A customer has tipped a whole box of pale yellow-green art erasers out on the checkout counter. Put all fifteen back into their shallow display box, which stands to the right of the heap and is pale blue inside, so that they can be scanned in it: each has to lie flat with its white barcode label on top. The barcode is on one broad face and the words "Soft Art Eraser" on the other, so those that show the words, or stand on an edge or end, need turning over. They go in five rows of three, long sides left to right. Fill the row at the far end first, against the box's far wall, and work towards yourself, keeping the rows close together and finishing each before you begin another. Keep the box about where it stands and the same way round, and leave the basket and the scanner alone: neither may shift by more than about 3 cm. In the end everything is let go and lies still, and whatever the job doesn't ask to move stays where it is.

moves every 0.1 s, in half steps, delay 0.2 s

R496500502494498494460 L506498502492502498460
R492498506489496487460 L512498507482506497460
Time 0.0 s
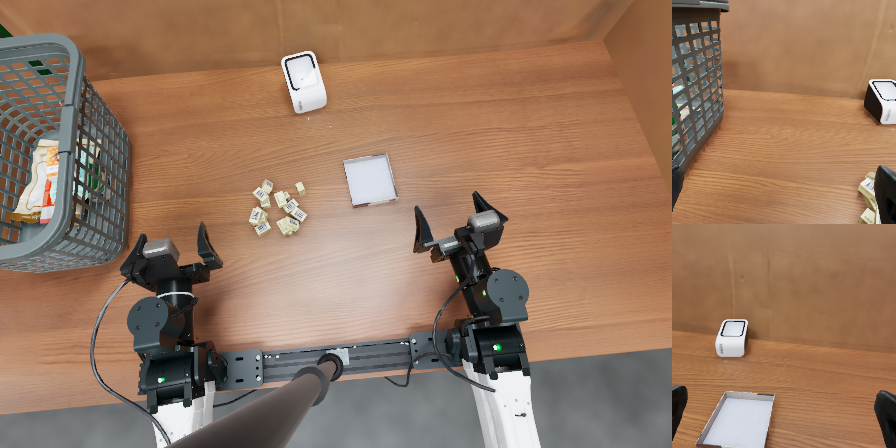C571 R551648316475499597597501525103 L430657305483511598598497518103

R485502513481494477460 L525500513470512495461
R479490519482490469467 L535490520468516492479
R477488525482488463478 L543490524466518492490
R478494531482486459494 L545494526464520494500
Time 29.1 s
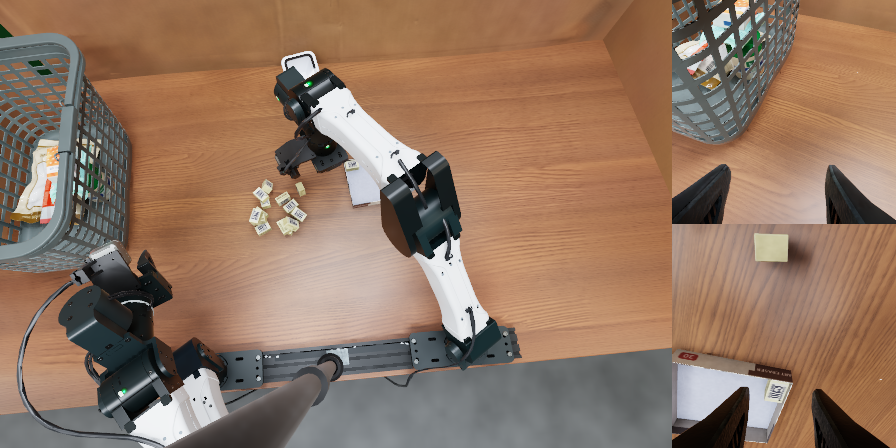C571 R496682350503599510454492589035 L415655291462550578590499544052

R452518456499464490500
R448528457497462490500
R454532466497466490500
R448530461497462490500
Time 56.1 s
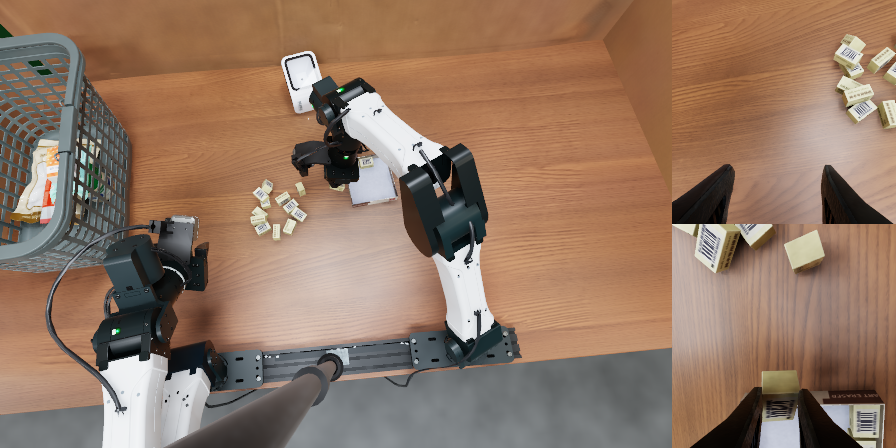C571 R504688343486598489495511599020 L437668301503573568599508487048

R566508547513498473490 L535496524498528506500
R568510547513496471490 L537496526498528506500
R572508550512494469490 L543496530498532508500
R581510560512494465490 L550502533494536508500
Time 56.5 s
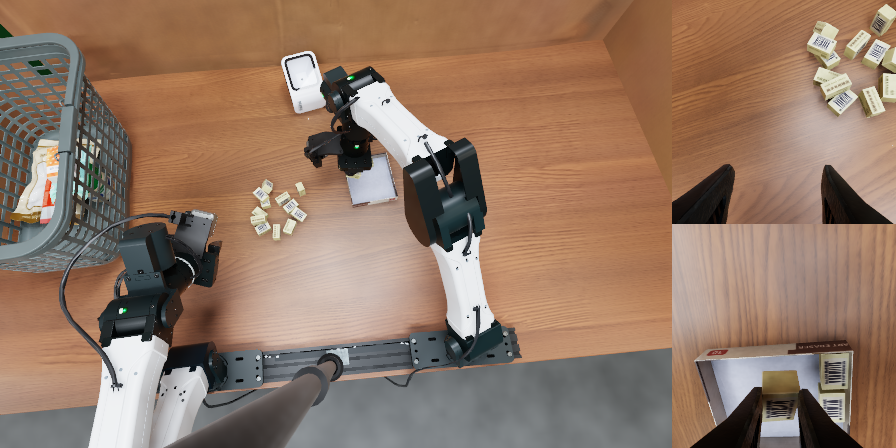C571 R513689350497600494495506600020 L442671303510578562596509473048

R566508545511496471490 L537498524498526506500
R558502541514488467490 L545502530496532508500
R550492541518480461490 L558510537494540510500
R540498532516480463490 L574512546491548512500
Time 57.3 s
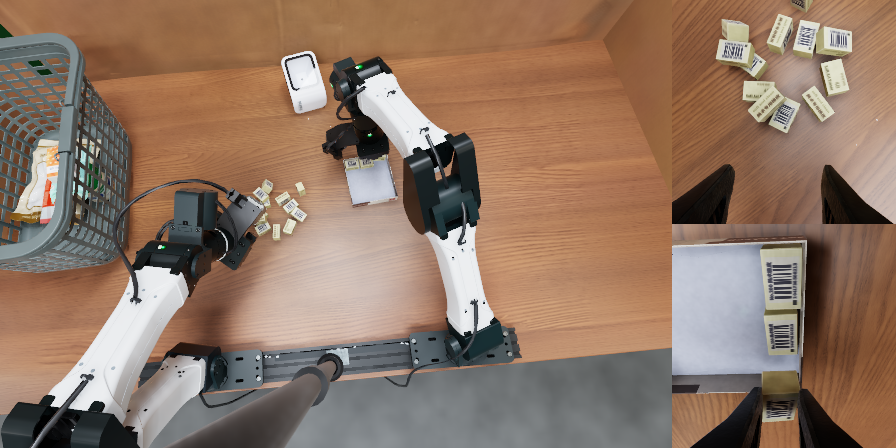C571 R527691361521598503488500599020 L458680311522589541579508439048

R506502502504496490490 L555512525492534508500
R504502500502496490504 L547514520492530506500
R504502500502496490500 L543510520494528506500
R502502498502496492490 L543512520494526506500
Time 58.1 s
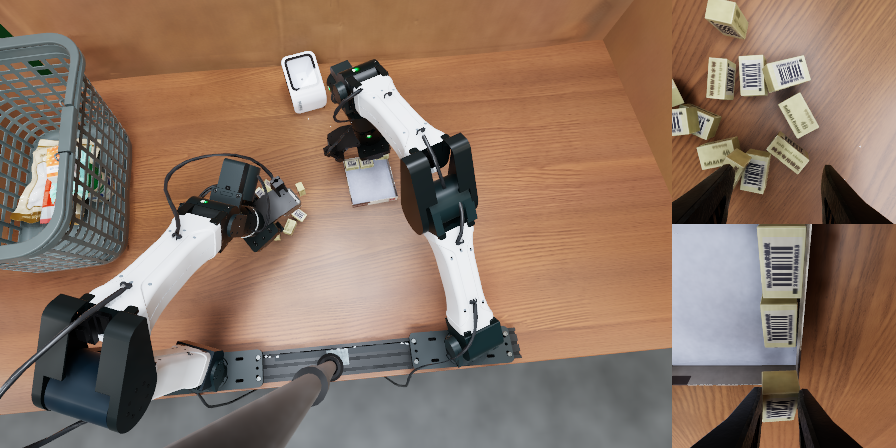C571 R528691361526596505485499599020 L469686317524594526561506421048

L523506513496516502500
R500496500500500500504 L523508511496518502500
R500496500 L521508511498518502500
R500496500500500500490 L520506509498516500500
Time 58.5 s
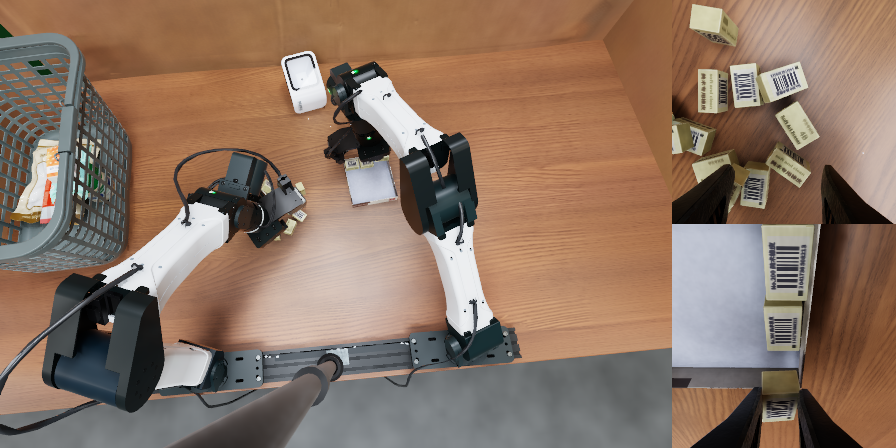C571 R528692361527596505485500599020 L470688319523595522557505418048

R498496500 L518504505498514500500
R498496502500500502504 L516500505498512500500
R498496502 L516498503500510498500
R498496502502500502490 L516496505500508498500
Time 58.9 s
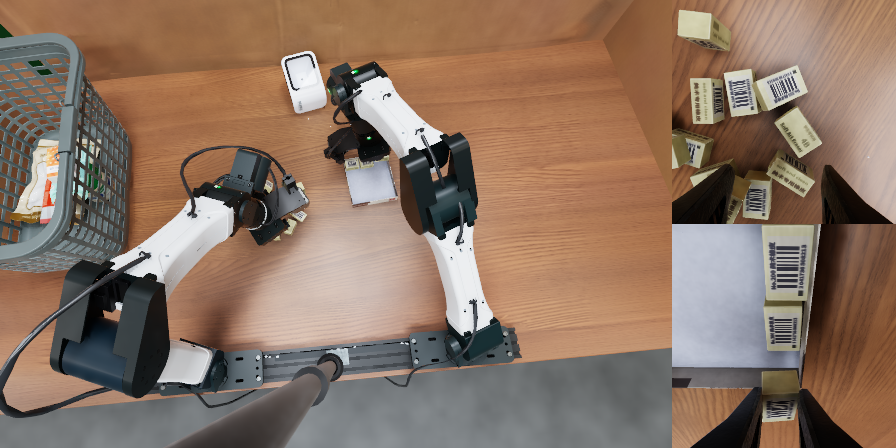C571 R528692361527596505485500599020 L471689319523595520553505416048

R498496502 L516496503500508498500
R500496500500502500504 L516496505500508498500
L512498503500506498500
R498496504502502502490 L506500500
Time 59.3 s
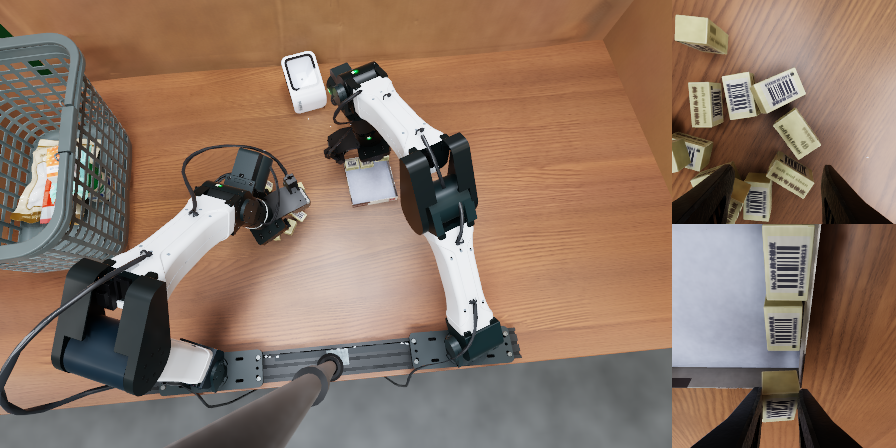C571 R528692361527596505484500599020 L472689320523595520552505414048

R498496504 L504500498
R498496504502502502504
R498496502
R498496504502500502490
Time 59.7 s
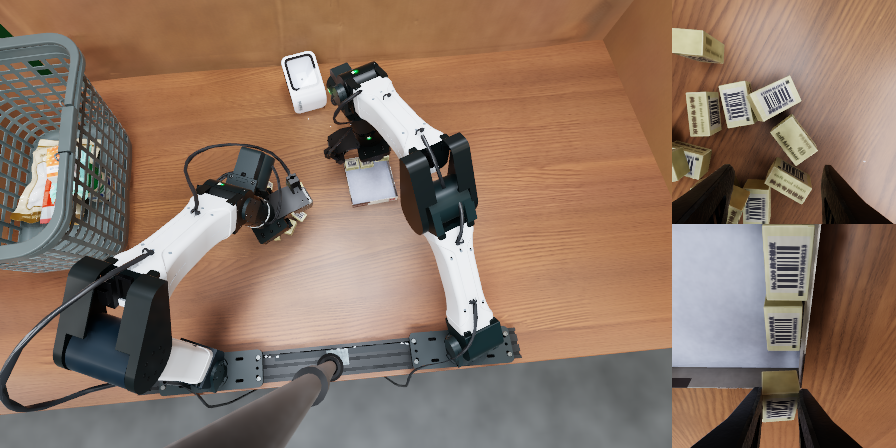C571 R528692361527596505484500599020 L473689320524595519550505414048

R498496502
R500496502500500500504
hold
R500498502502500500490
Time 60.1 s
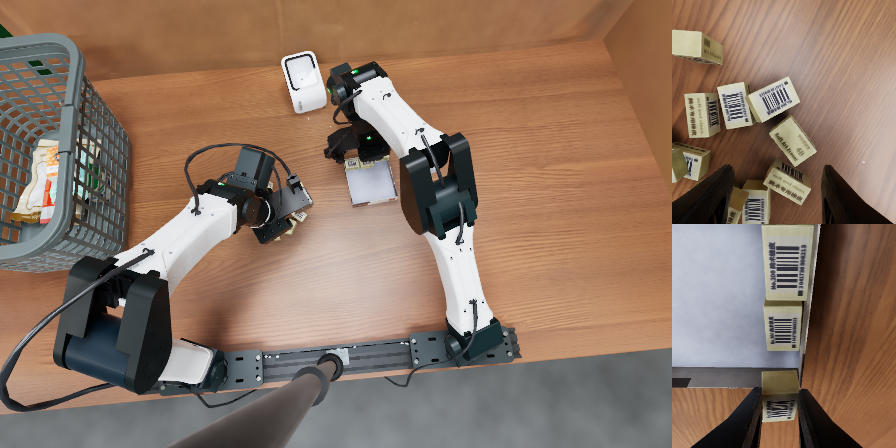C571 R528692361527596505484499599020 L473689320524595519550504414048

R502504498
R502504494498500500504
R502504494
R502504494498500500490
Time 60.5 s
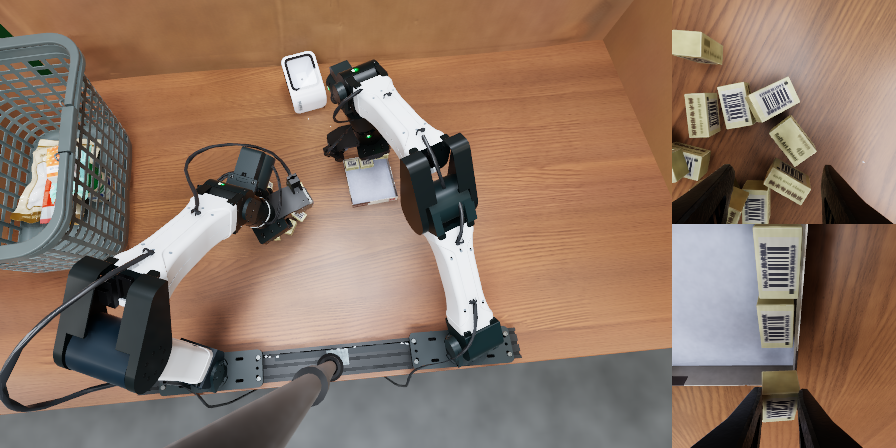C571 R528691362526596506484498599020 L473689320524595519550504414048

R502504496
R502504494498500498504
hold
R500498500500500500490
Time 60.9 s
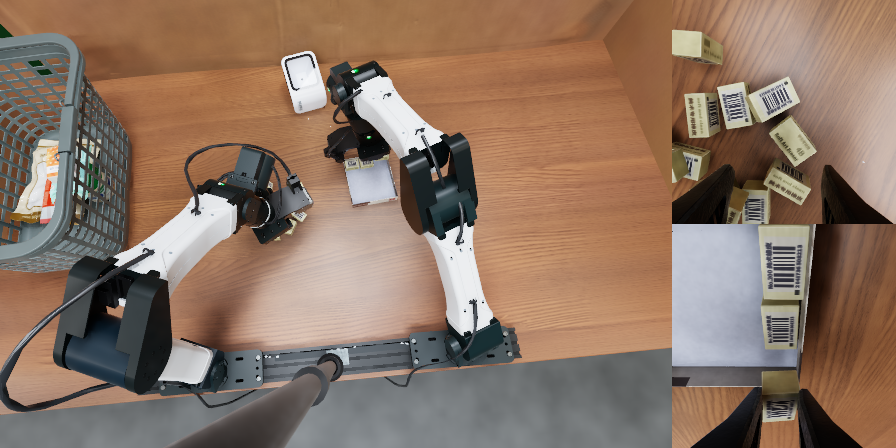C571 R528692361527596505484499599020 L473689320524595519550504414048

R500500500
R500508500498498500504
R500516500496494498500
R500518502496494498490
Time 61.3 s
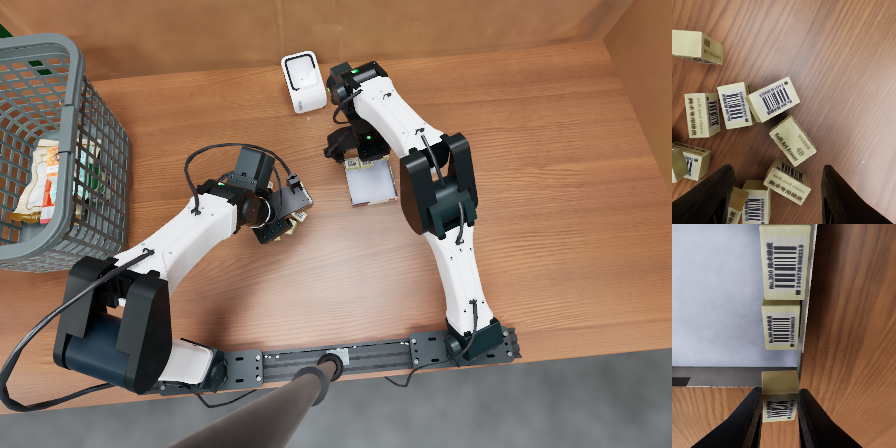C571 R528692361527596505484499599020 L473689320524595519550504414048

R500518502496494498490
R500518500496496500504
R498518500
R500518500496496500490
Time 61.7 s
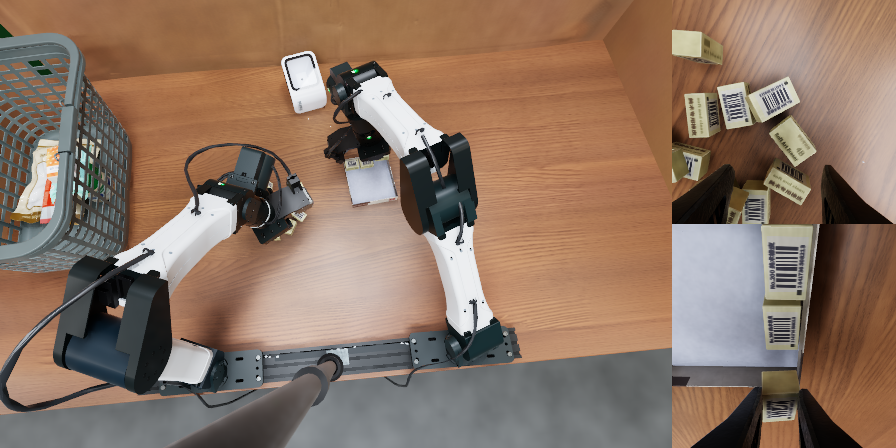C571 R528692361527596505483500599020 L473689320524595519550504414048

R500518500
R500518500496498498504
R502516498
R500512500498500498490
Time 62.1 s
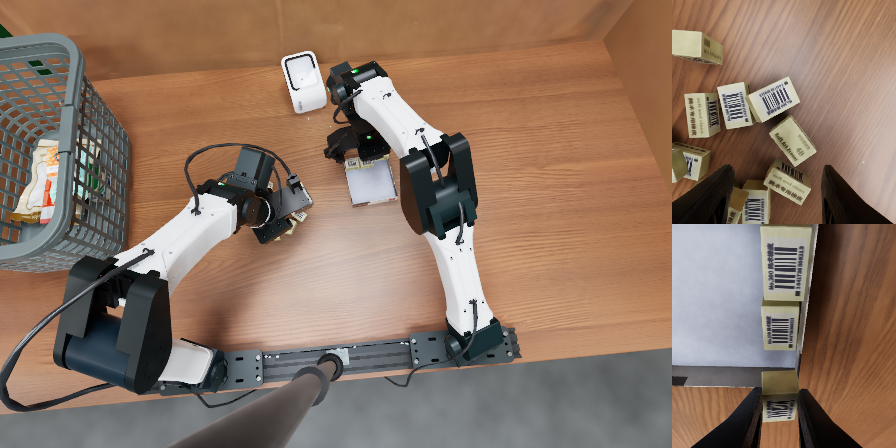C571 R528692361527596505482500598020 L473689320524595519550504414048

hold
R498496504502500500504
R498496504
R498496502502500502490
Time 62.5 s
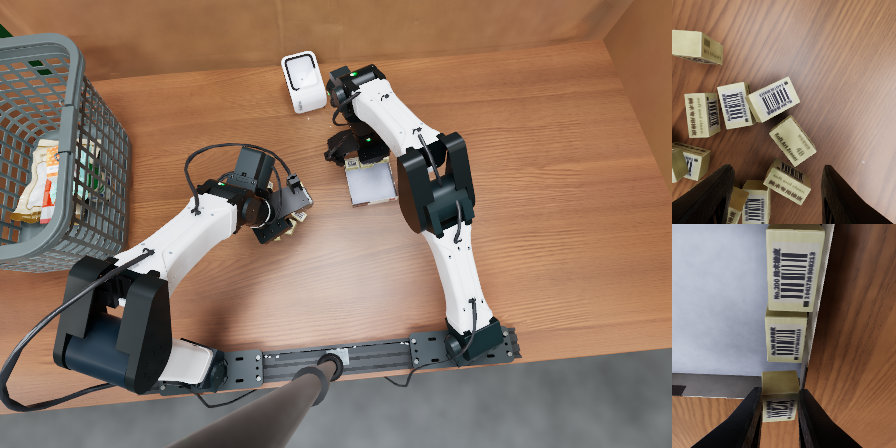C571 R528694361527596503482502598019 L473689320524595519550504414048

R498496502
R498496502502500500504
R500502500500500500500
R502508498498500500490
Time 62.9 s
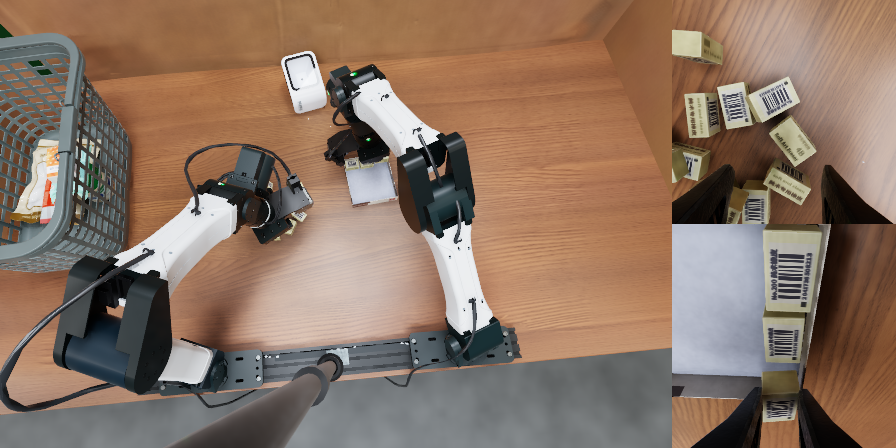C571 R528694361527596504482501598019 L473689320524595519550504414048

R500512498
R502512498496500498504
R502512496
R502510498498500498490
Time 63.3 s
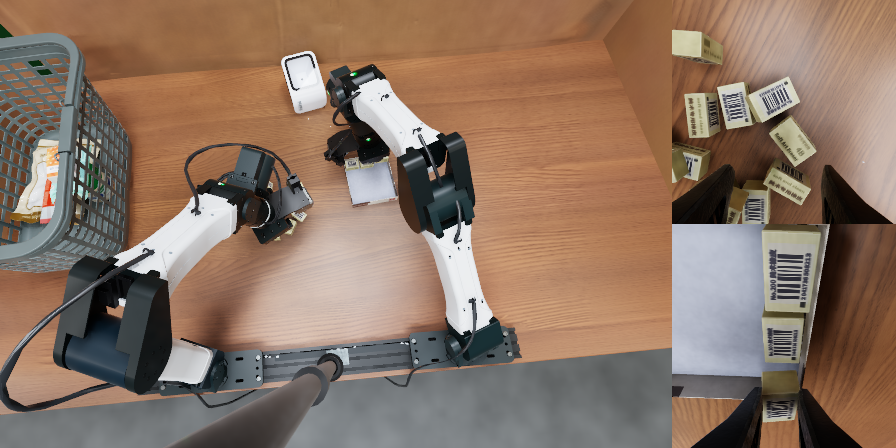C571 R528695361527596504482501598019 L473689320524595519550504414048

hold
R498500504502500502504
R496500508
R496502508504500502490
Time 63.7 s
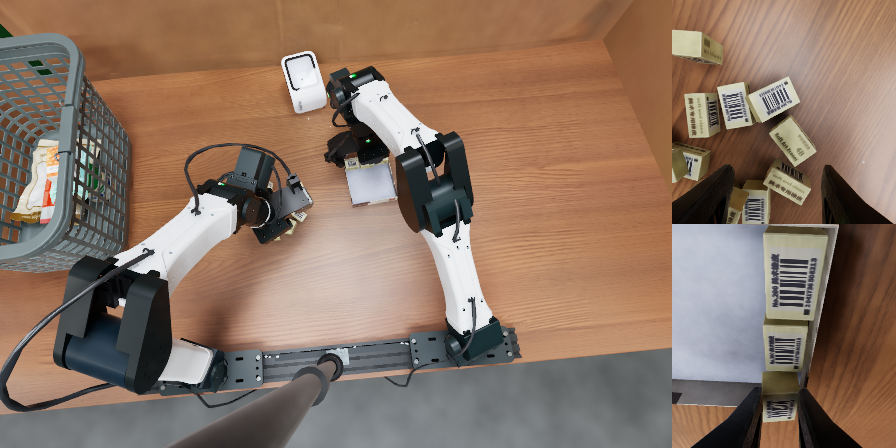C571 R528696361528596503482502598019 L473689320524595519550504414048

R498500508
R498500504502500500504
hold
hold
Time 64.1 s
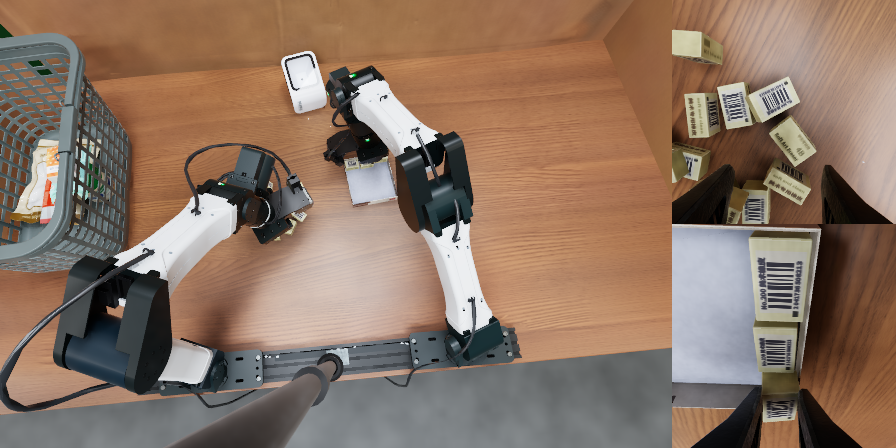C571 R527696362527596504482501598019 L473689320524595519550504414048

R504500500500502500490
R508500502
R508502502500502500504
R506500500
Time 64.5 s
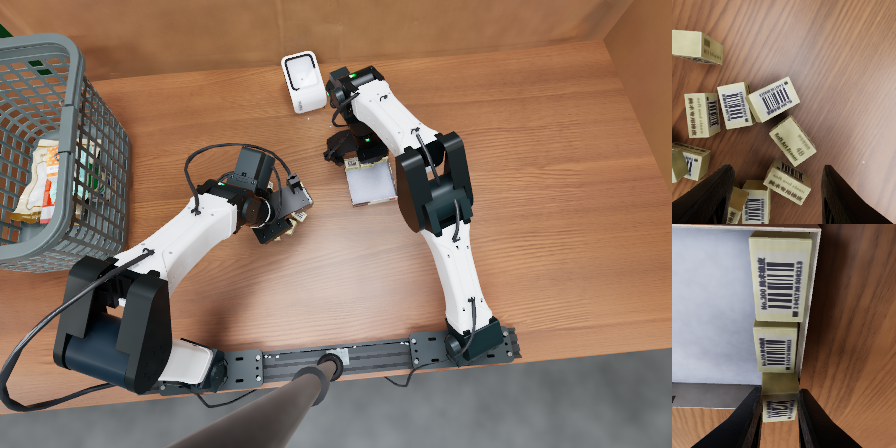C571 R527696362527596504482501598019 L473689320524595519550504414048

R504500500
R504500500500502500490
R504502500
R504500500500500500504
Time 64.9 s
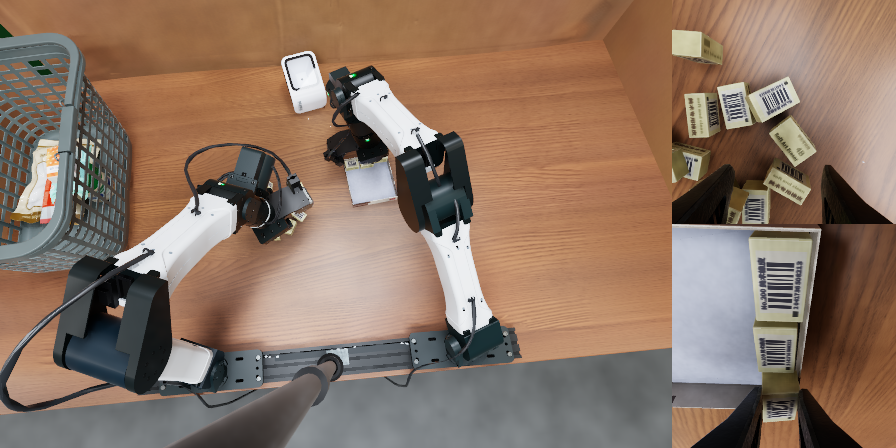C571 R527696362527596504482501598019 L473689320524595519550504414048

hold
R504502500500500500490
hold
R504500498498500500504
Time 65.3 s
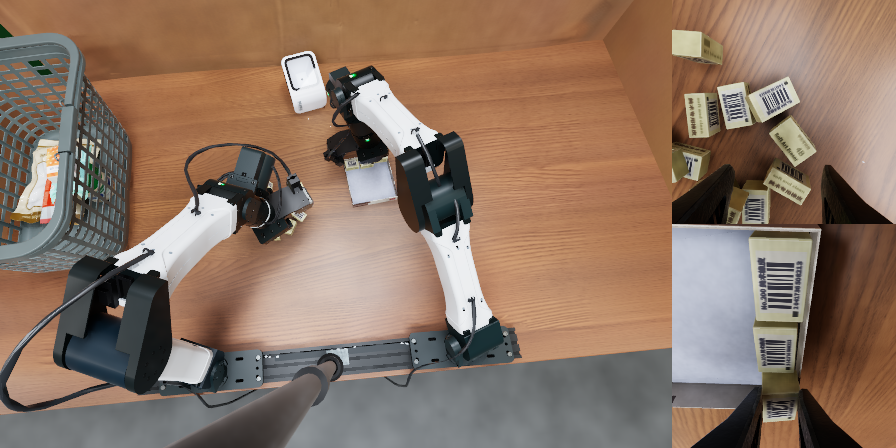C571 R527696362527596504482501598019 L473689320524595519550504414048

R504500498498500500514
R504500498498502500508
hold
hold
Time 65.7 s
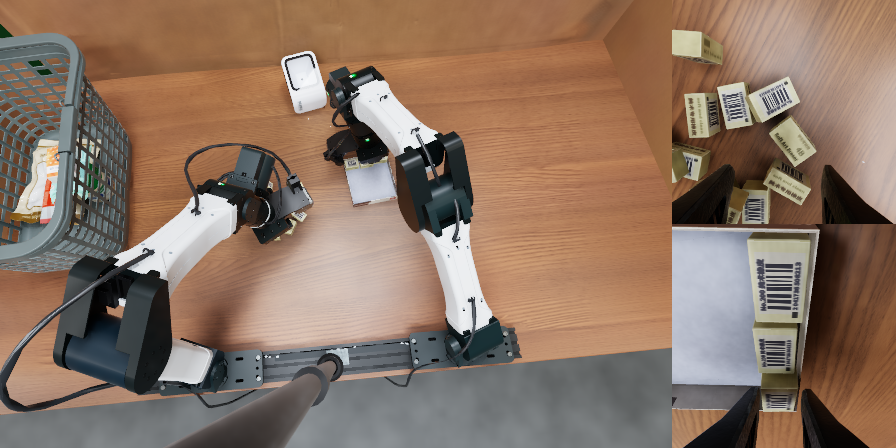C571 R527696362527596505482500598029 L473689320524595519550504414048

hold
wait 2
R498470508506500502500
R493442514512500505500
R491432518514500507500
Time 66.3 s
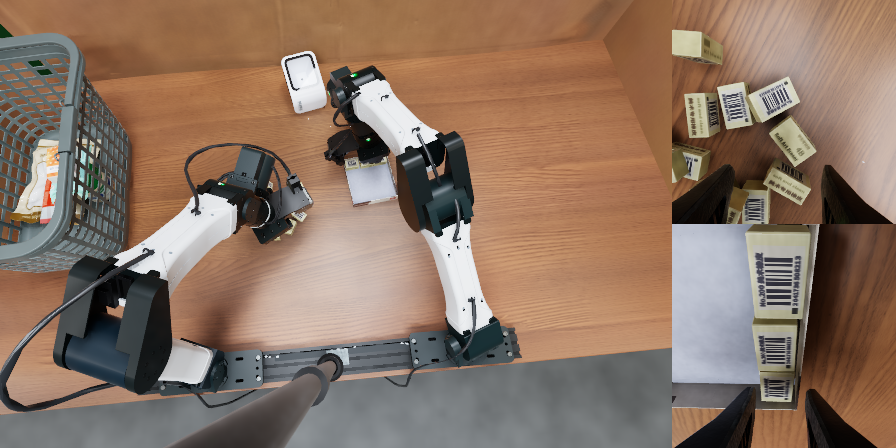C571 R528696362527596504482501598028 L473689320524595519550504414048

R495420518514498507500
R501410512512496505500
R530428509510494504500
R554452509510492504500
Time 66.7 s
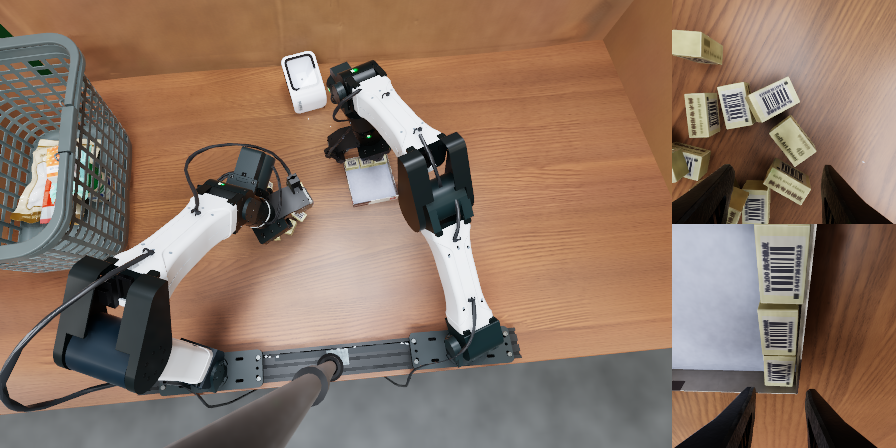C571 R529691362527596503482502598028 L473689320524595519550504414048

R550468502506492502500
R560480501502494500500
R562484503502496500500
R572480504
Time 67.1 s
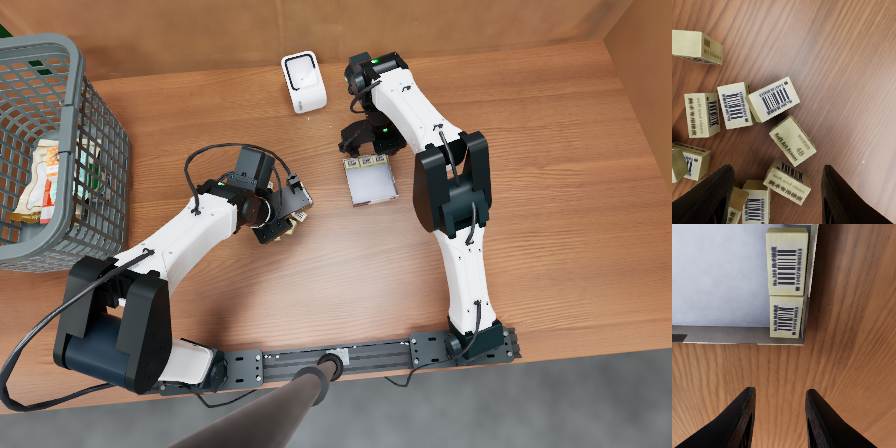C571 R537689363526596504481501598028 L473689320524595519550504414048

R582480506504500502500 L500490504
R580482506504500502500 L502478508502500498500
R578488504502500500500 L503470512506500498500
R578484508 L508480506500502502487
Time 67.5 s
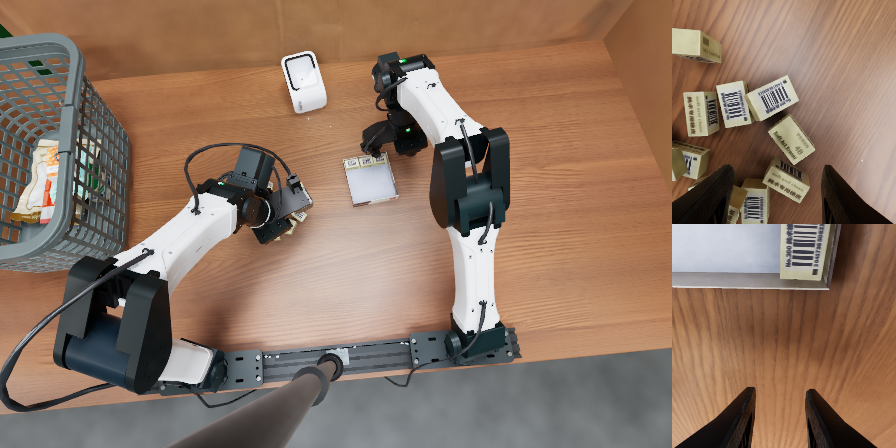C571 R551691363527596502484503599028 L473688320524595518550504414048

R580478512506498500500 L512490499492504506487
R567474515508496500500 L512496501492506508493
R544472508506494500500 L519504529489506511500
R520468505506490500500 L525506553489506517500
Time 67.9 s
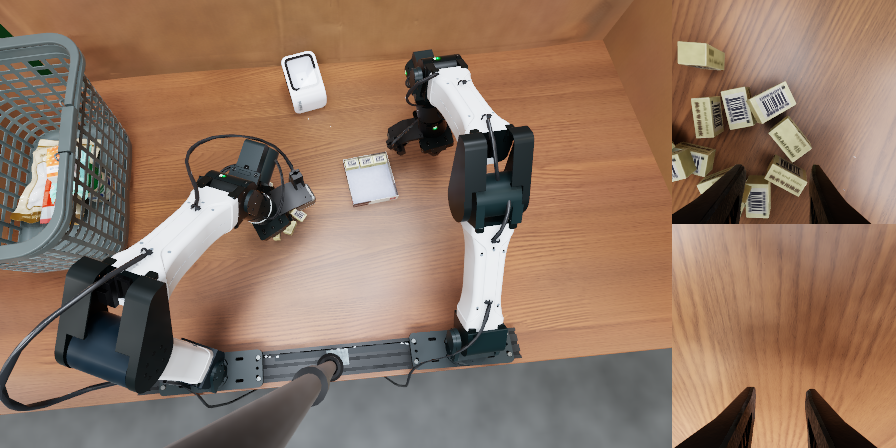C571 R565693365526596500487504599028 L475685320522596515548502412035

R506468504508488500500 L525504557495504514500
R502470504508492500500 L523506561497504514500
R502470504508494500500 L515508557495502514500
R500470504508496500500 L517510561497502512500
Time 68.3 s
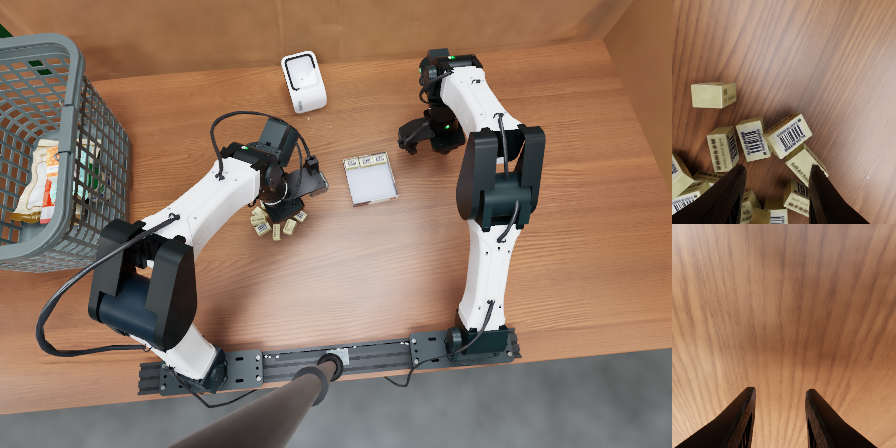C571 R567692365526596500484504599028 L479686328515599508545500411035

R500470504508496500500 L514512549498502510500
R498470504508498500500 L510508535498502508500
R500470504508498500500 L507506528498502508500
R500474504506498500500 L503506524500500508500
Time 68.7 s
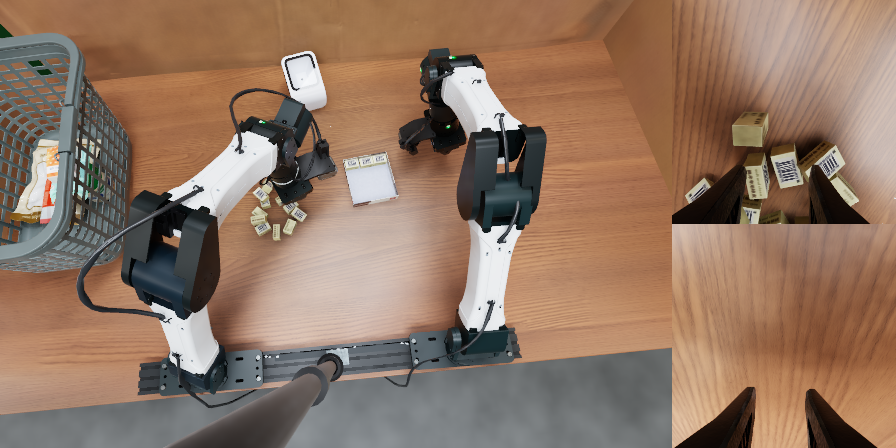C571 R568692365526597501483504598028 L482687337510599507544501410035

R500486502 L503506524500500508500
L501506520500500508500
L501506518500502508500
L499506518500502508500
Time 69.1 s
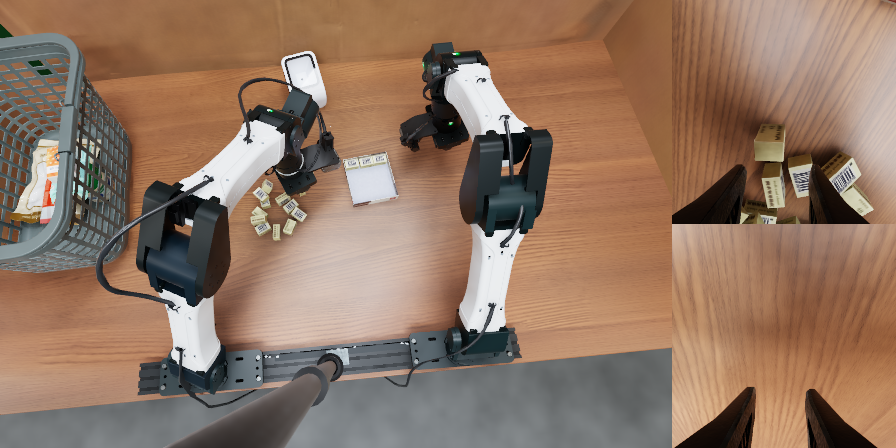C571 R567688366526596504482501598028 L483686341507600506544503410035

L499508514498500506500
L500510510498500506500
L498512504498502506500
L498510502
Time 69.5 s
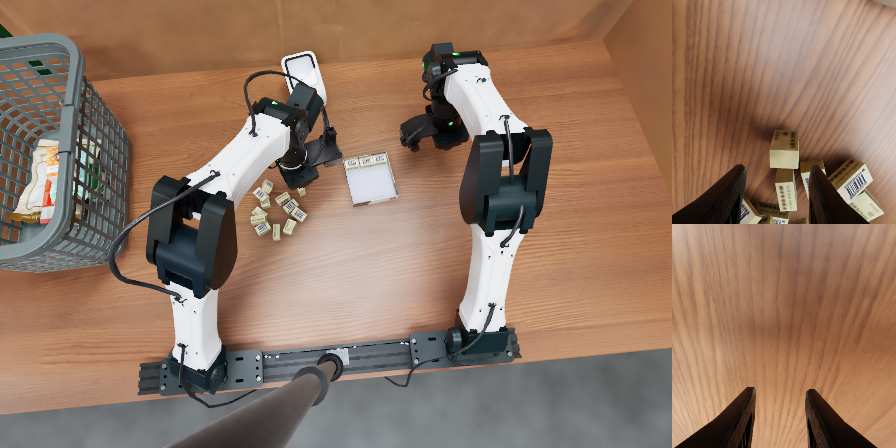C571 R567688365526596504482501598028 L483686344504600506543503410035

L498510500
L498508500
L498508500
L498508500
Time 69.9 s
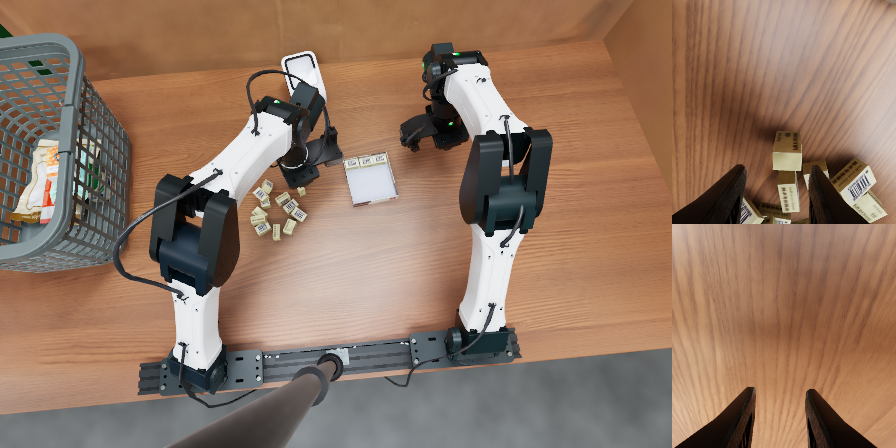C571 R567688365526596504482501598028 L483687344503600506543504410035

L498504500
hold
hold
hold
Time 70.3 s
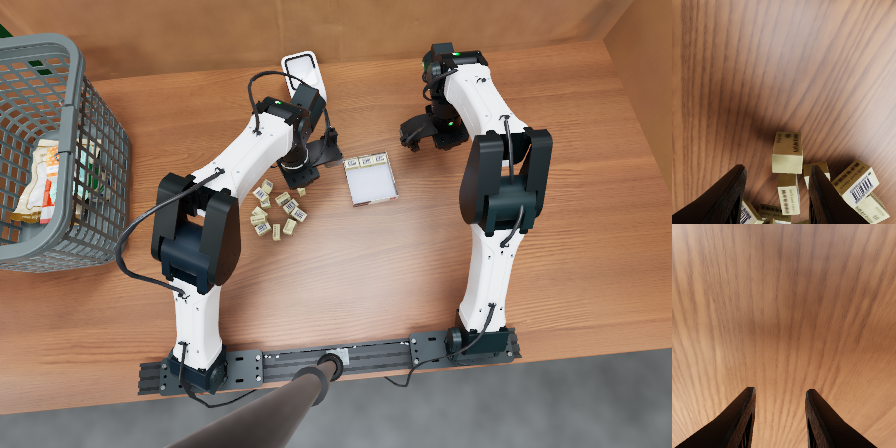C571 R567688365526596504482501598028 L483688344502600505543504410035

L498510496496500502500
L498518494494500504500
L496524492494500504500
L498522492494500504500
L498518492
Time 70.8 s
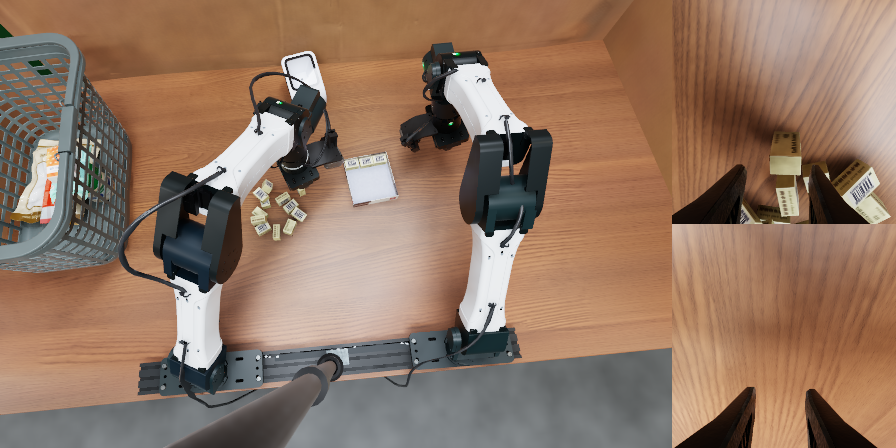C571 R567688365526596504482501598028 L483690343501600503542502409035

L498518492494500502500
L496520492
L496522492494498502500
L496516494
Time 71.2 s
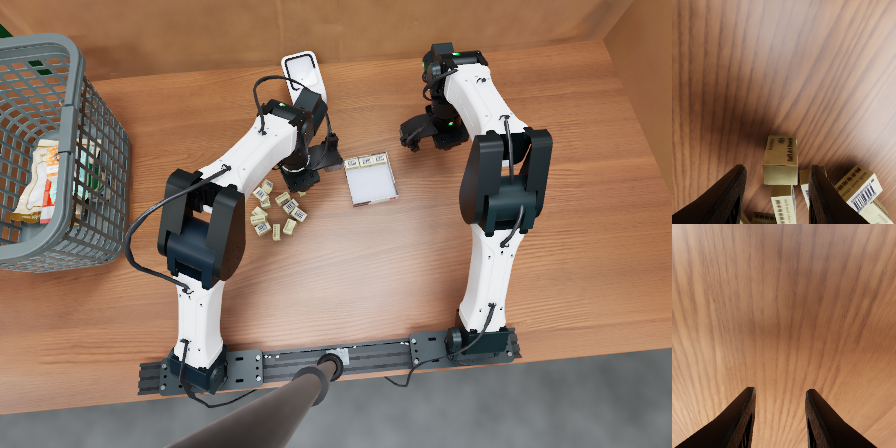C571 R567688366526596504482501598028 L483692343500600500542501409035

L498512494
L498506496
L498504496
L498504496
